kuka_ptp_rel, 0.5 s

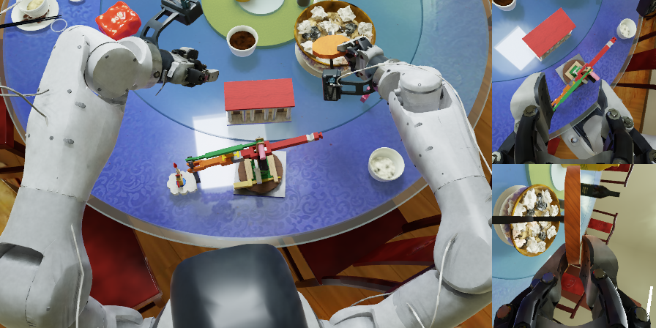R joints -120 62 107 -76 -43 -18 -17, 647 -246 377, 80 41 -43, 39 19 90, 12. L joints -75 -83 76 -69 -101 -25 -62, 497 67 502, 44 -55 -71, -59 -78 23, 51. Camera 58 -22 1139, 36 1 -93, 1 -100 -1

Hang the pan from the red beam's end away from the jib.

R: PTP_REL {A1 1.97, A2 -1.36, A3 4.96, A4 -3.31, A5 21.80, A6 -5.76, A7 12.53}
R: GRIP(0.0)
L: PTP_REL {A1 0.01, A2 -0.05, A3 0.03, A4 0.02, A5 0.04, A6 0.07, A7 0.01}
L: GRIP(51.4)
